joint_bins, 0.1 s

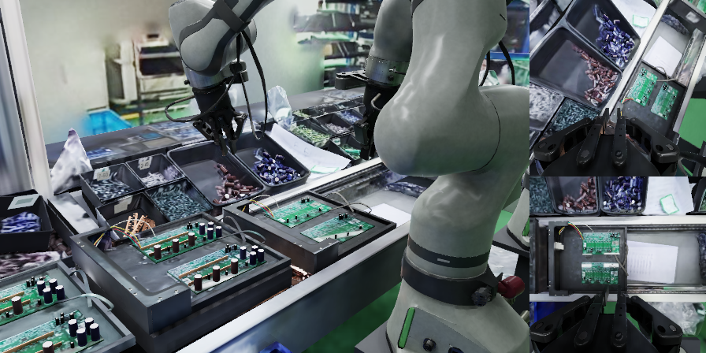R joints 9 -23 28 -160 11 147 27, 335 -35 180, 16 0 -99, -1 -100 0, 21. L joints -23 17 22 -114 -28 126 76, 587 178 176, -3 -29 -96, -87 -46 17, 20. Camera -248 848 521, 68 -64 -36, -69 -73 0

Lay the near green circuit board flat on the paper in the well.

126 138 133 131 125 133 135 63 131 140 125 142 128 120 135 57
